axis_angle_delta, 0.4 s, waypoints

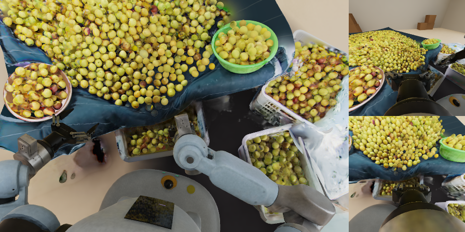R 369 4 452, 43 20 -88, 44 -90 1, 39. L 301 316 573, 78 -25 -58, -30 -95 0, 104. Camera 175 -23 1357, 24 5 -97, 21 -98 0

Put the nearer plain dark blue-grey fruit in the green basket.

right position: 2.5 10.8 -4.6; rotation: -0.33 0.86 0.39 8.9; gripper: 3.9
